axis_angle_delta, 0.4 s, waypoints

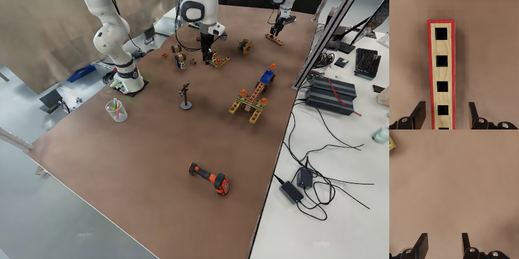R 423 -260 180, 0 0 -100, 75 -66 0, 45. L 686 547 43, -3 0 -100, -47 -88 1, 54. Camera 821 -1087 765, -29 48 -83, 87 49 -2

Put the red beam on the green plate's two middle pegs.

right rotation: 0.22 0.41 0.88 0.1
left position: 1.2 0.0 -1.8; rotation: 0.09 -0.99 0.04 1.3; gripper: 5.4
